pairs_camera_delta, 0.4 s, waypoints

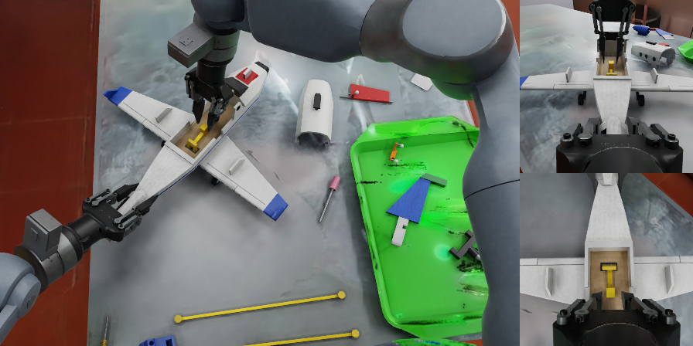R -108 -96 935, -17 58 79, -78 -57 25, 26. L -212 36 889, 52 -42 74, 80 55 -25, 39. Camera 900, 0 -41 -91

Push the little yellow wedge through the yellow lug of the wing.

R: position x=+0 y=+5 z=+7 grip=-26 | L: rotation rx=+0.0 ry=+0.1 rz=+0.0 grip=-12
